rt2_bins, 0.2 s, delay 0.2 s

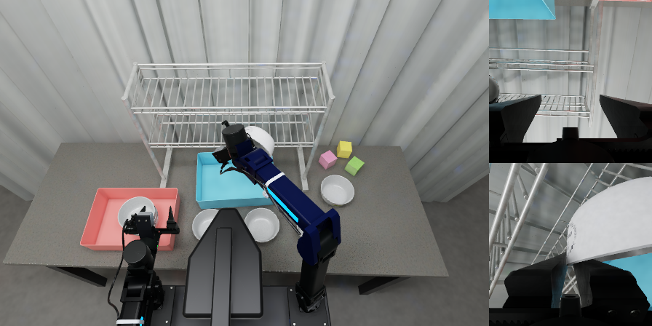R 475 -23 408, 86 6 -50, -39 -54 -74, 7. L 248 247 292, 99 -1 -10, 1 100 -3, 84. Camera -119 -47 1142, 55 1 -84, 1 -100 -1

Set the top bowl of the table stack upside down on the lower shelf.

0 122 129 127 127 103 139 255 128 128 128 128 128 128 0
